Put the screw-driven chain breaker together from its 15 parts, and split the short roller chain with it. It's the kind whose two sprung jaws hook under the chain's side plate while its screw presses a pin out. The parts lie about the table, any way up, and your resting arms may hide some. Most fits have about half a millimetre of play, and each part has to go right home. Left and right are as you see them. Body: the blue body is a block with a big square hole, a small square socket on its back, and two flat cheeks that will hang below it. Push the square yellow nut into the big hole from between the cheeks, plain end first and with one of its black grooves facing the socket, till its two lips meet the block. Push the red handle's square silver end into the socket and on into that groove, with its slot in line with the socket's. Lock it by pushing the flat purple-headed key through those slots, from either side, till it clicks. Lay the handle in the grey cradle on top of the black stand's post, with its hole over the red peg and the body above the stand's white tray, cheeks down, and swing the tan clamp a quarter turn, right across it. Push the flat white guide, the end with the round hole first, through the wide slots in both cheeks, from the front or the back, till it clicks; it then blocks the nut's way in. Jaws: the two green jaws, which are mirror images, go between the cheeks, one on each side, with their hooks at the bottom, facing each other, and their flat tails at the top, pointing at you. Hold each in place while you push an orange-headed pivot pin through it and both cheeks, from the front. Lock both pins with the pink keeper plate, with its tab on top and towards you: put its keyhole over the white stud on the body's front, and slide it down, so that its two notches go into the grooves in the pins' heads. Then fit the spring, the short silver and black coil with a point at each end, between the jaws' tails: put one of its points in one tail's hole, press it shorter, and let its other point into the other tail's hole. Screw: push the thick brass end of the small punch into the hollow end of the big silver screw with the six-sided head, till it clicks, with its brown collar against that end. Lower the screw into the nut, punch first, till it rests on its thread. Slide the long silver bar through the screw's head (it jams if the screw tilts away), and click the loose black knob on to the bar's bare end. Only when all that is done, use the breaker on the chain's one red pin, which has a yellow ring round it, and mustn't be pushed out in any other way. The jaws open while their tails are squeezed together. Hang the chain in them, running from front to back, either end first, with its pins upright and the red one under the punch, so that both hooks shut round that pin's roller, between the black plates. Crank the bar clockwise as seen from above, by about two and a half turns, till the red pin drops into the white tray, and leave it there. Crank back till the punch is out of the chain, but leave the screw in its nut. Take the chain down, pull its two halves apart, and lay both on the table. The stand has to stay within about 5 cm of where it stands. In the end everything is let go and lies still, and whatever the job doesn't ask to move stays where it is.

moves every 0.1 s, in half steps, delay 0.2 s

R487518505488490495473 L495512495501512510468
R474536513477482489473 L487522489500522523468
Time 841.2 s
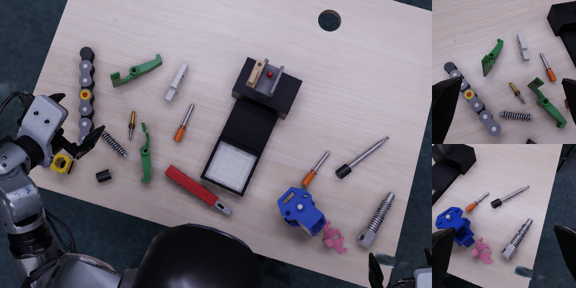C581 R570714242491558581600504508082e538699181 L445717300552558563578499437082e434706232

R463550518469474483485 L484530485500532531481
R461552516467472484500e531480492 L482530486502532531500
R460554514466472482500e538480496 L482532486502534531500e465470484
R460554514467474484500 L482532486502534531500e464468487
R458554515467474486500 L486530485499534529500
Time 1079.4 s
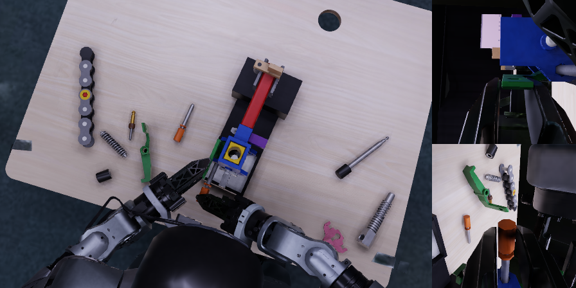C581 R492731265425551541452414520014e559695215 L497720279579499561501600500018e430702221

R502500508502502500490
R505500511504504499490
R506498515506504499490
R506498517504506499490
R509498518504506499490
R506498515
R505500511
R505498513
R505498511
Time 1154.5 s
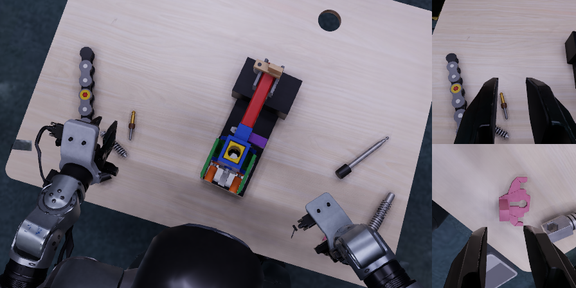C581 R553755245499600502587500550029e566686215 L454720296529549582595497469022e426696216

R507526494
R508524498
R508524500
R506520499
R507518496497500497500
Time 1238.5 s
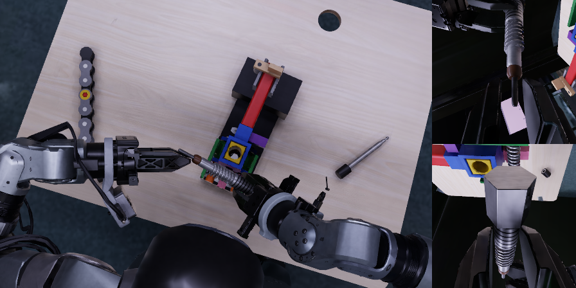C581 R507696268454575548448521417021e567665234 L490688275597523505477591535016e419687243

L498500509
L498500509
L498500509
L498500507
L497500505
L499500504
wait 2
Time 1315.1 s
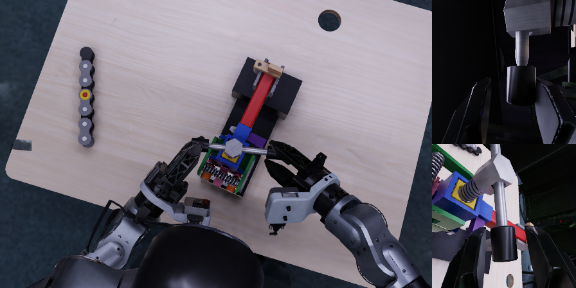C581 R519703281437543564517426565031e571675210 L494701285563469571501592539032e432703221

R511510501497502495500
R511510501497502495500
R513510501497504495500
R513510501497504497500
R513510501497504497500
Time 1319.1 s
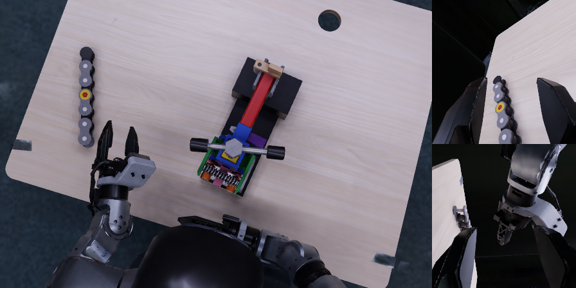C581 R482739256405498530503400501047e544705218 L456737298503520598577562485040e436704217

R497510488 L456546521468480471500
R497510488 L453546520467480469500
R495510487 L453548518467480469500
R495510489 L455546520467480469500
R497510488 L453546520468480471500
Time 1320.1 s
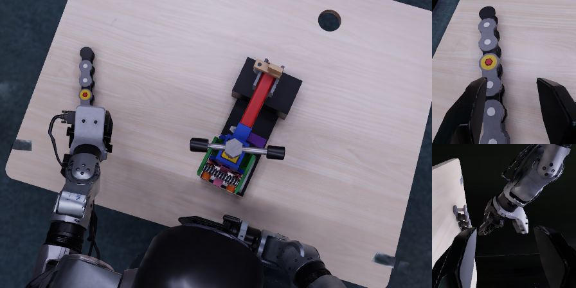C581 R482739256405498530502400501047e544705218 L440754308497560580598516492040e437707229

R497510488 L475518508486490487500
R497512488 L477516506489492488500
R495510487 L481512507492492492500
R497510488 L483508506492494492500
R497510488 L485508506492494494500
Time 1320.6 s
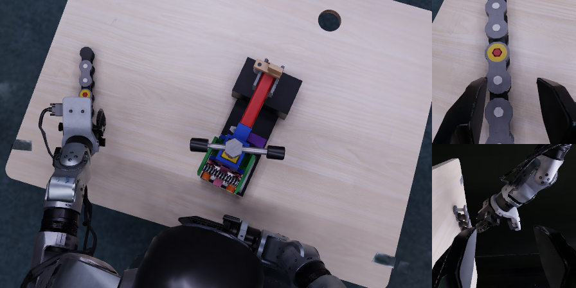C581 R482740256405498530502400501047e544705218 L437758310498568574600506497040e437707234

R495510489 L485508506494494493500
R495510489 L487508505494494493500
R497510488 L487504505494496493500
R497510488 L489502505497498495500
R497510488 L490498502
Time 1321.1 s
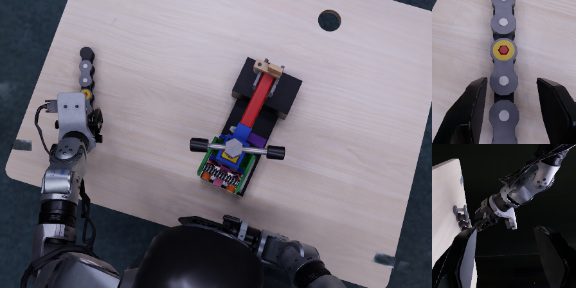C581 R482740256405498530502400501047e544705218 L435760311499571570600501500040e437707237

R495510489 L493498504
R495510489 L493494504
R497510488 L493496504
R497510488 L493494506
R497510488 L493496504
R495510489 L493494506
R495510489 L493494506
R495510489 L493494504
R497510488 L493494506
R497510488 L493496506
R497510488 L493496504
R495510489 L493494504
R495510489 L493494506
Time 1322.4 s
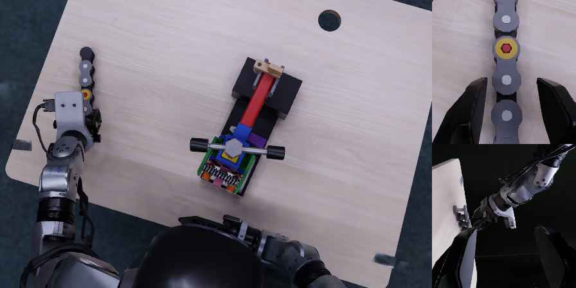C581 R482740256405498530502400501047e544705218 L435761311500572569600499500040e437707238

R497510488 L493494506
R497510488 L493496504
R497510488 L493496504
R495510489 L493494504
R495510489 L493494506
R495510489 L493494504
R497510488 L493496504
R497510488 L493496506
R497510488 L493496504
R495510489 L493496504
R495510489 L495494505
R497510488 L493494506
R497510488 L494506516
R497510488 L494516524
R495510489 L493516520
R495510487 L489516515500498502500
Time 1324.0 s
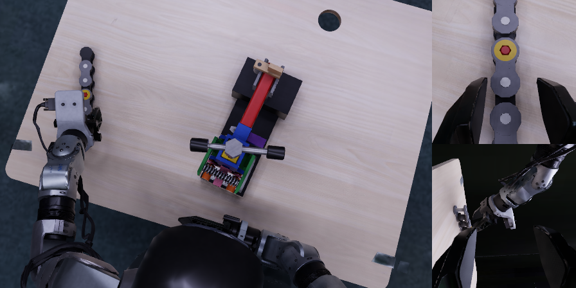C581 R482740256405498530502400501047e544705218 L435761312501572569600498500040e437707239

R497510488 L490512519
R497510488 L491512523
R495510487 L493510512
R495510489 L492508510
R497510488 L493506512
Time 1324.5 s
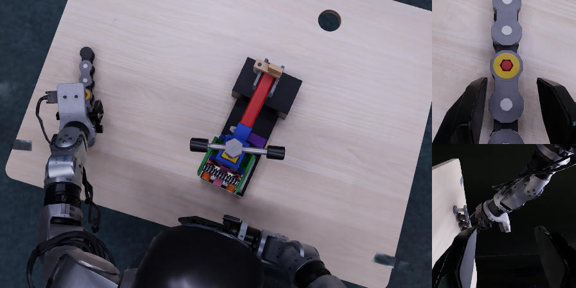C581 R482740256405498530502400501047e544705218 L435765316500572569600498502040e440707245

R497510488 L494508516
R497510488 L493506512
R495510489 L493504512
R495510489 L493504512
R497510488 L493500512
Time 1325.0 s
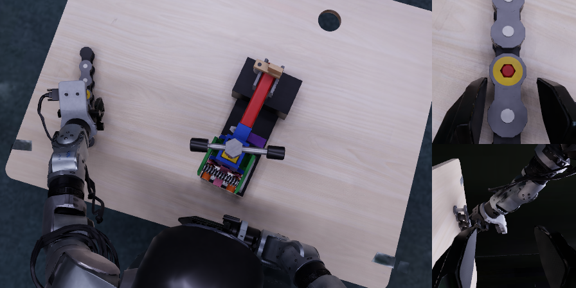C581 R482740256405498530502400501047e544705218 L434767318500572569600498502040e441707248

R497510488 L491498506
R497510488 L493496506501500504460
R495510489 L496494507502500501460
R495510489 L495494505502500501474
R497510488 L495494505502500501474
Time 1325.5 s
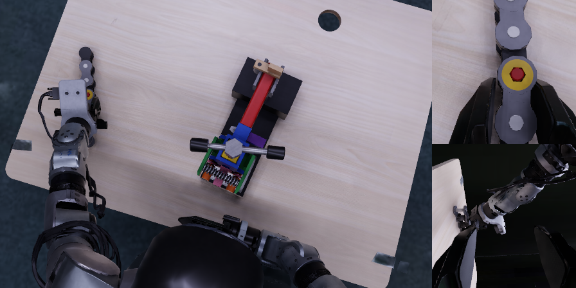C581 R482740256405498530502400501047e544705218 L434768318500572569600498502026e442706250

R497510488 L497494505502500501474
R497510488 L498494507
R495510489 L498494507
R495510489 L498494507
R497510488 L498494507
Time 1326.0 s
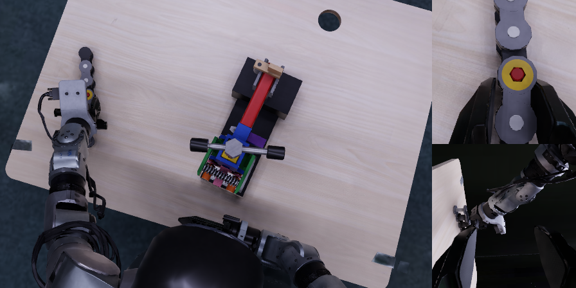C581 R482740256405498530502400501047e544705218 L434768318500572569600499502026e442706250

R497510488 L498494507
R497510488 L498494507
R495510489 L498494507
R495510489 L498496507
R497510488 L498496507
R497510488 L497496505
R497510488 L499496502
R495510489 L499496502
R495510489 L499496502
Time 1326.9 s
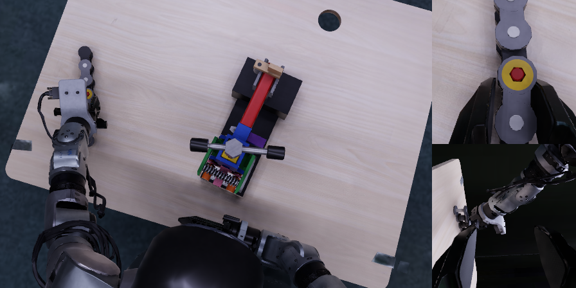C581 R482740256405498530502400501047e544705218 L434768319499572570600499502026e442706250

R497510488
R497510488
R497510488
R495510489
R495510489
R497510488
R497510488
R497510488
R495510489
R495510489
R497510488
R497510488
R497510488 L500486500
R495510489 L502474500
R495510489 L504458499502502500490
R497510488 L506450500
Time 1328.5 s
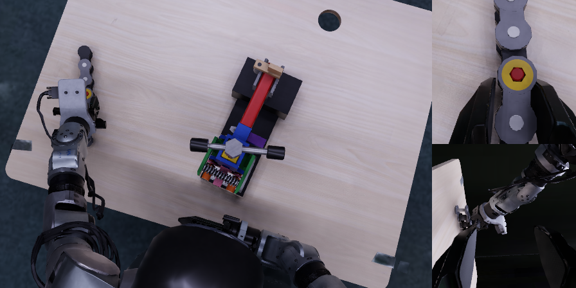C581 R482740256405498530502400501047e544705218 L433767318499572570600500501026e441706249

R497510488 L515454486501510498490
R497510488 L524458473501518498490
R495510489 L532462457501526498490
R495510489 L542460454501532498490
R497510488 L546464453501538498490
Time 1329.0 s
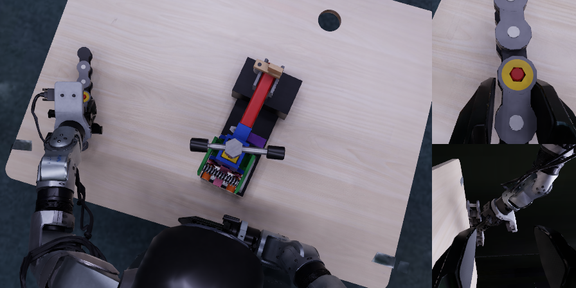C581 R482740256405498530502400501047e544705218 L435758314503572569600501494026e436706241

R497510488 L543466458501542498490
R497510488 L538472462501544498490
R495510489 L533474467501546498490
R495510489 L529476470501546498490
R497510488 L524476471502546500490
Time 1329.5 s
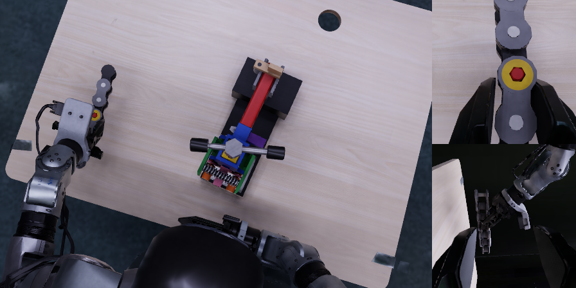C581 R482740256405498530502400501047e544705218 L442752304524572565594500465026e428702232

R497510488 L520480472502544500490
R497510488 L518482473502544500490
R495510489 L516482475502544500490
R495508489 L512486474500544500490
R497510488 L508486475500544500490
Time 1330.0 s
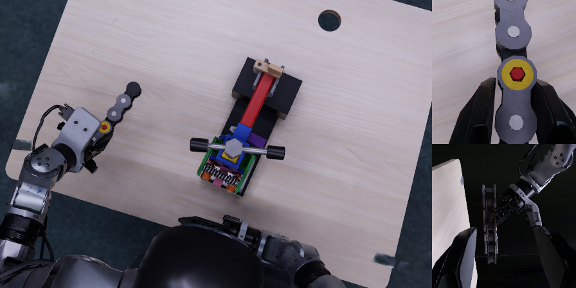C581 R482740256405498530502400501047e544705218 L448747297546572552575500434026e422696231

R497510488 L506486474500544500490
R495510489 L506488474500542502490
R495508489 L504488476499542502490
R497510488 L504488476499544502490
R497510488 L503486479500544500490
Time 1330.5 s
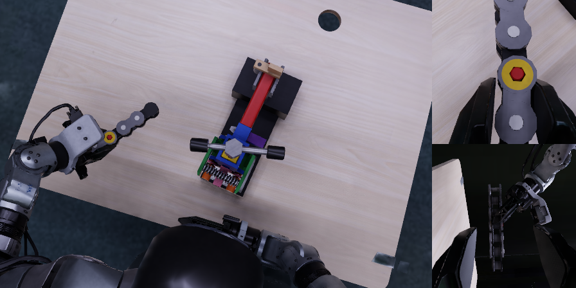C581 R482740256405498530502400501047e544705218 L451744292561572533548500412026e419691234

R495508489 L503488479500542500490
R495510489 L501488479500542500490
R495508489 L501488479499544502490
R497510488 L499488480499544502490
R497510488 L499488480499542502490
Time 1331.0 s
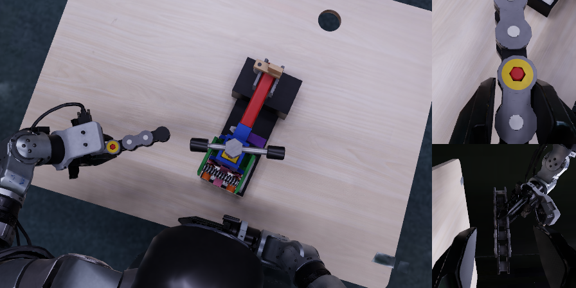C581 R482740256405498530502400501047e544705218 L453741287568572511516500401026e419689239

R495508489 L498490478498542500490
R495510489 L499488480498542500490
R495510489 L497488480500544502490
R497510488 L495488481499544502490
R497510488 L497490480499544502490
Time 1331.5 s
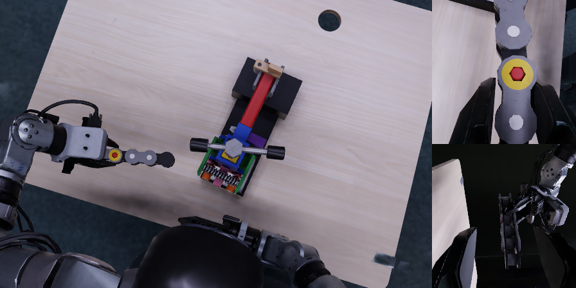C581 R482740256405498530502400501047e544705218 L455737283567573486481499402026e420688245

R497510488 L498490482499542502490e506484533
R495510489 L497490480499542502490e504480532
R495510489 L499488480498540499490
R497510488 L503490481497538497490
R497510488 L500488484498536499490
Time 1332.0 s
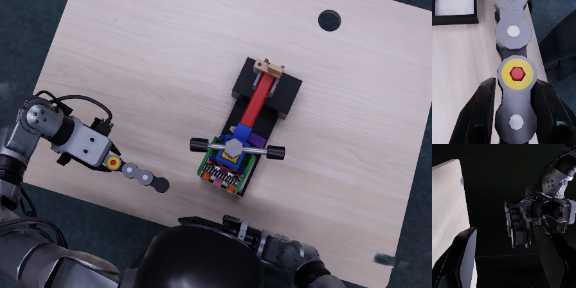C581 R482740256405498530502400501047e544705218 L455735279556574464448499415026e422686252

R497510488 L500490484496534501490
R495510489 L501492481496532499490
R495510489 L500494484496532499490
R497510488 L500494484496532499490
R497510488 L499492486498530500490
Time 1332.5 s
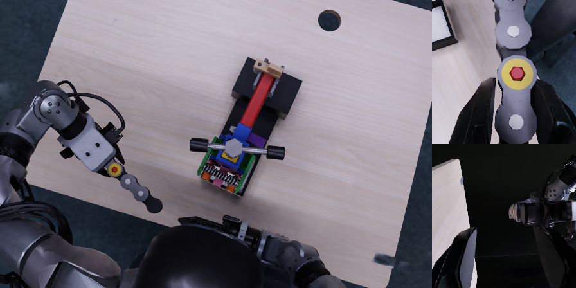C581 R482740256405498530502400501047e544705218 L456732276544574449425499434026e424681260

R497510488 L498496482496530501490
R495510489 L500494485496532501490
R495508489 L502492485496536501490
R497510488 L499494482496538501490
R497510488 L505492478496540501490
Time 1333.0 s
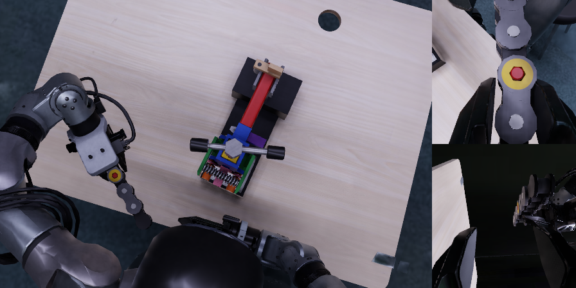C581 R482740256405498530502400501047e544705218 L457730273528574439410498457026e428676266

R495510489 L512488474498540500490
R495510489 L524488465498528500490
R497510488 L535492460500514500490
R497510488 L549516475
R497510488 L556536492e535512524
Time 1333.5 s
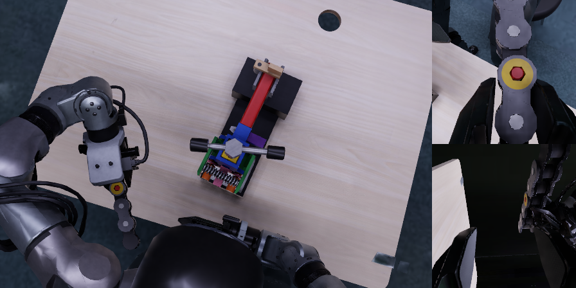C581 R482740256405498530502400501047e544705218 L459727267509573432401497483026e431673270

R495510489 L553544505e544520528
R495510489 L532534511
R497510488 L521532511
R497510488 L519528518
R497510488 L519528518
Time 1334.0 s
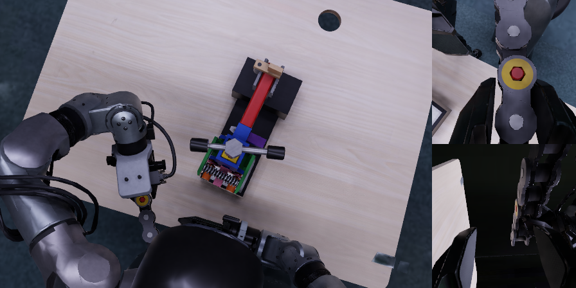C581 R482740256405498530502400501047e544705218 L468734264508573432401497485026e436675273

R497510488 L515522519
R495510489 L515516517
R495510489 L512510515
R497510488 L512508515e521502509
R497510488 L514510515e525502510
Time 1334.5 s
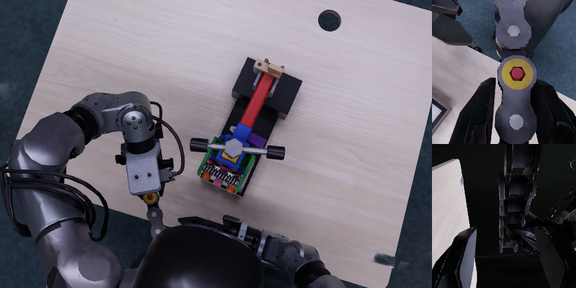C581 R482740256405498530502400501047e544705218 L470739265508573432401496485026e441679274

R497510488 L514512515
R497510488 L514512513
R495508489 L512506514
R495508489 L509500510
R495508489 L508498508
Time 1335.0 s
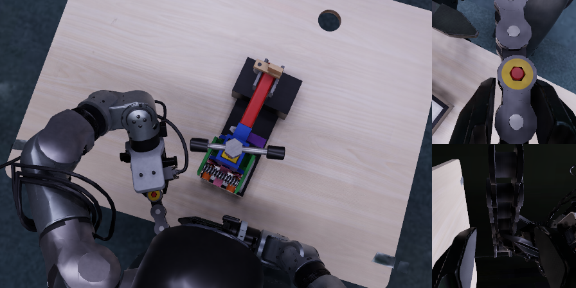C581 R482740256405498530502400501047e544705218 L472742266507573432401496485026e444681275

R495508489 L508498506
R497510488 L508498508
R497510488 L508498508
R497510488 L508498508
R497510488 L508498508
R497510488 L508498508
R498508492 L506498507
R498508492 L506498507
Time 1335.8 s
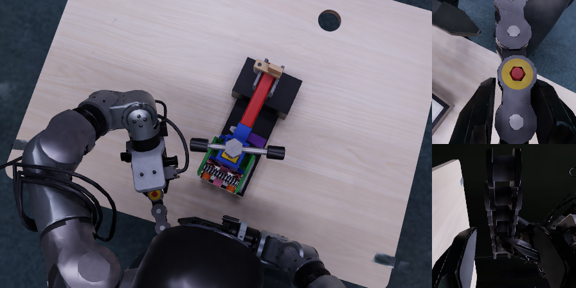C581 R482740255405498530502400500047e544705218 L472742266508573432401496485026e444681275

R498508492 L505498505
R498508492 L503498505
R498508492 L503498503
R498508492 L505498503
R499506494 L505498503
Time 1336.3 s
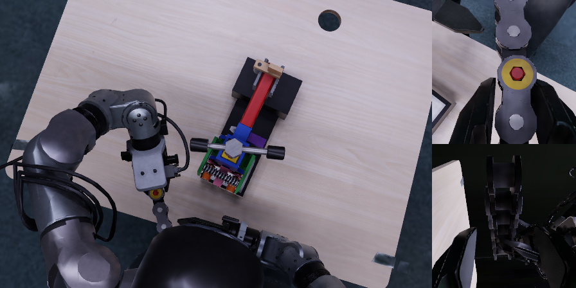C581 R482740255404498529502400501047e544705218 L472742267509573432401496484026e444681275

R499504496 L503498503
R499504496 L503498503
R499502496 L505498503
R499502496 L505498503
L503498503
L503498503
L503498503
L503498503
L502498501
L502498501
L503498503
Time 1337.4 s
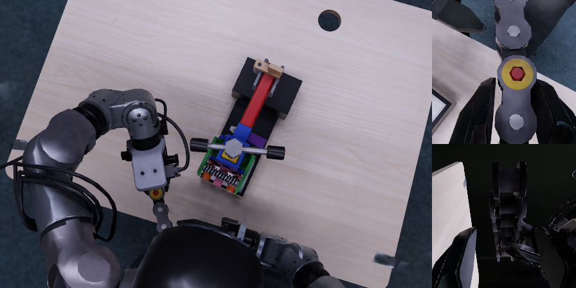C581 R482741254404499529501400501047e543705218 L472742267509573432401496484026e444681275

L503498503
L503500503
R489498505 L503500503
R477496508503500503500
R474494511
R484498508503500503500
R487500507
R487502505
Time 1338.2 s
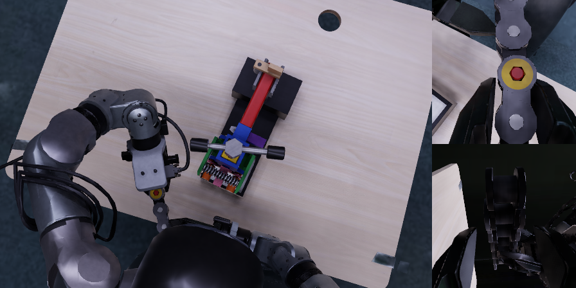C581 R478740255404497529503400501047e541705219 L473742267509573432401497484026e444681275

R489502505
R489502505
R489502505
R489500505
R489502505
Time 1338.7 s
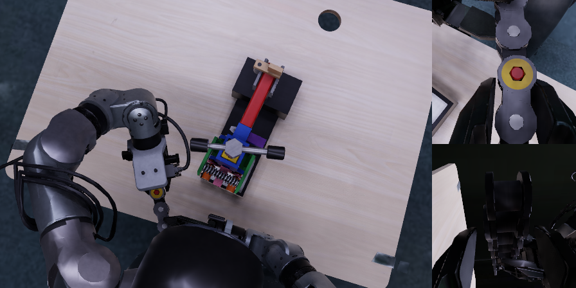C581 R475740256404496529504400501047e539706220 L473742267509573433401497484026e445681275

R493502504
R495502503
hold
hold
hold
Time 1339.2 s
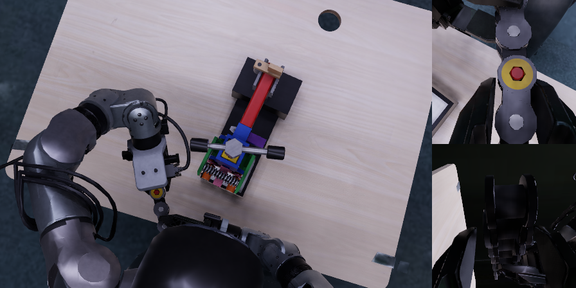C581 R474740257404496529504400501047e538706220 L473742267509573433401497484026e445681275

hold
hold
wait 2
R500500500500500500460
R500500500500500500460
R500500500500500500468
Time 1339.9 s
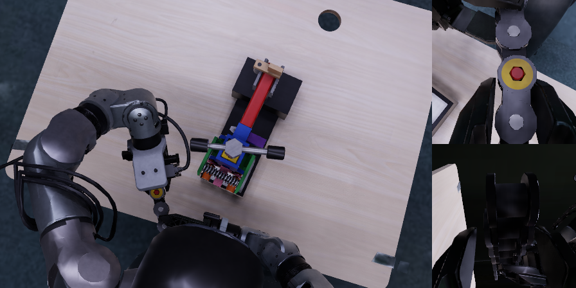C581 R474740257404497529503400500040e538706221 L473742267509573433401497484026e445681275

R500500500500500500469
R500500500500500500469
R500500500500500500469
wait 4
L500498500498500500514
L500500500498500500512
L500498500498500500510
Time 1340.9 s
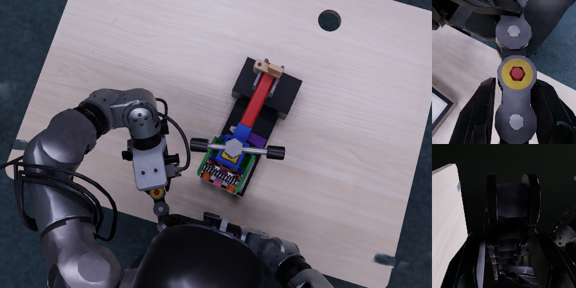C581 R474740257404497529503400500032e538706221 L473742267509573433401497484026e445681275

hold
hold
hold
hold
hold
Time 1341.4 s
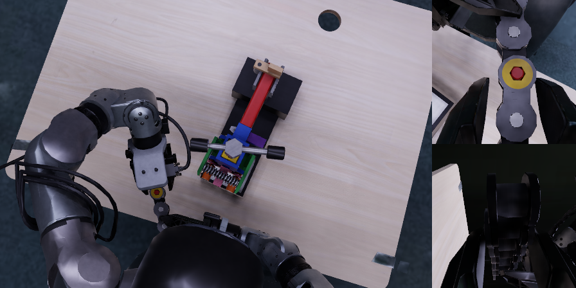C581 R474740257404497529503400500032e538706221 L473741267508573432401497484037e445681276

hold
hold
L499488511
R498498499 L498476523
L498466532
L496464534
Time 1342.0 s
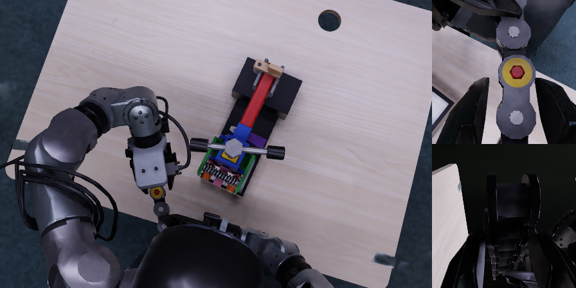C581 R474740257404497529503400500032e538706221 L473740268508573432401496484037e445680276

L492450535505502497500
L487436538509506496500
L491452523507506496500e496456509
L496458507511510495500e491446506
L487458497518514498500
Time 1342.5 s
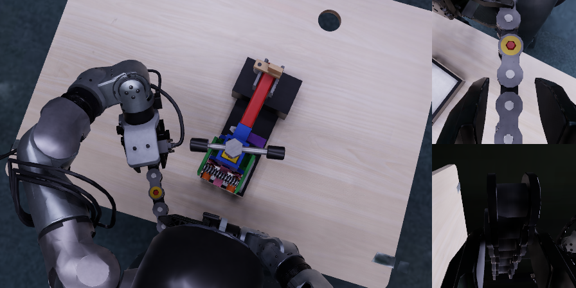C581 R473740257404497529503400500032e538706220 L471730277508576435401498485037e444674277

R514516513494514500490 L484452494526518497500
R529528524490528501490 L491456488529522499500
R540538535487540499490 L501458489532524498500
R543536539489544499490 L508458490536524495500
R543532541490544501490 L516462490538524495500
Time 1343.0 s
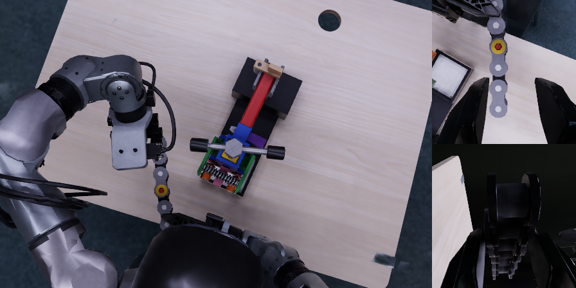C581 R476743258407498537503400504032e537707219 L469718278505586450400503495037e438661275

R547530540488544501490 L522466490540526494500
R556528542487544499490 L532474490540526496500
R562524540487544499490 L536478489542524494500
R568518541487542499490 L545486489542524494540
R572514540488540501490 L550490487542522494540
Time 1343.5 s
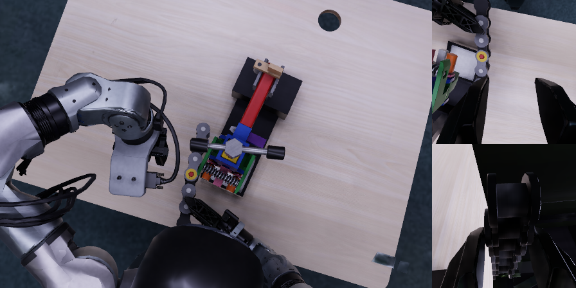C581 R486749267424502565506401510032e534708216 L473710276503597475401506514037e433653271

R567506535492528500490 L558498485542522494530
R559502530496520501490 L562502484542522494511
R533500516498508500490 L563508486539520492500
R517502508 L562508491535516491500
R505500503 L545506497525510492500
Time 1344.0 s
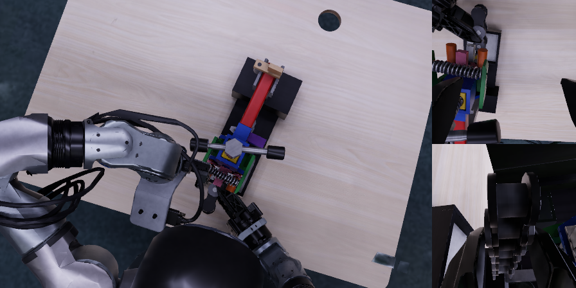C581 R499751274441507581508401515032e536708214 L484708272505600503406503533080e437650272

R505500503 L537506499519506493500
L532508498515506494500
L532510496514506497500
L526508497514506497500
L518506499509504496500
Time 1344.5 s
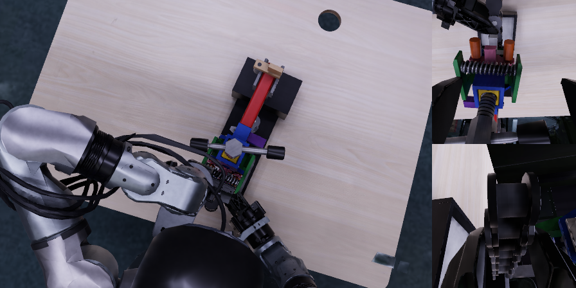C581 R500751274442508581509402515032e536707214 L493710270509598518409501541080e447650277

L516504500507502496500
L514506499505502497500
L516506498506504499500
L514506499506504499500
L516504498505504497500
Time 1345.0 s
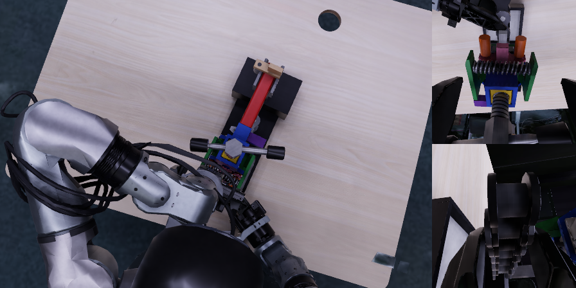C581 R500751275442507581509402515032e536707215 L497712269510597523410499543080e452651279

L514504499505502497500
L510502499
L506502500
L504500501
L504500501
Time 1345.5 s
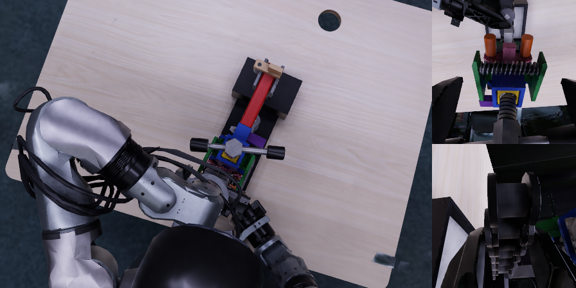C581 R500751275442507581509402515032e536707215 L498712269511596525410498544080e456652280

L506500499
L506500500
L506500500
L504500501
L504500499
L504500499
L506500500
L506500500
L504500501
L504500499
L504500499
L506500500
L506500500
L506500500
L506500499
L504500499
L504500501
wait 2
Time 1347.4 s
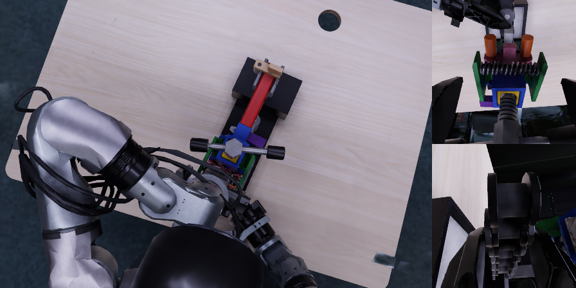C581 R500751275442507581509402515032e536707215 L498713269511596526411498545080e456652280

hold
hold
L505514505
L506526507501498498500
L504530509
L505524511
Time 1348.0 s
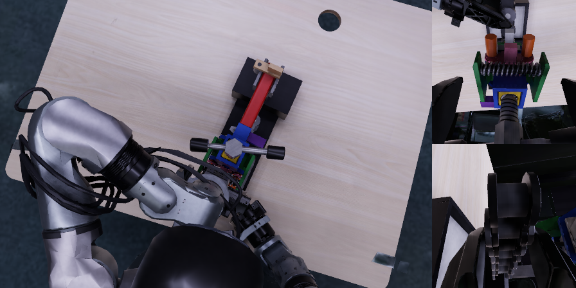C581 R500751275442507581509402515032e536707215 L499714269511596526411499545080e456653280

L505520511
L504518507
L503514503
L503514505
L503514505
